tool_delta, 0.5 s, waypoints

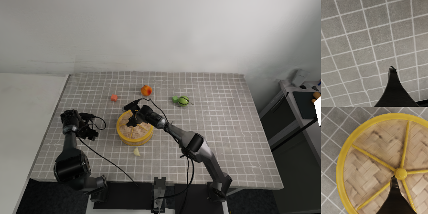R -118 876 504, -28 89 35, 78 0 63, 38. L -360 890 399, 4 100 2, 98 -4 -22, 45. Camera 1023, 2 83 56, 100 -3 0

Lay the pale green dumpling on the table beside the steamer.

R496498481500498499501 L500500500500500500501
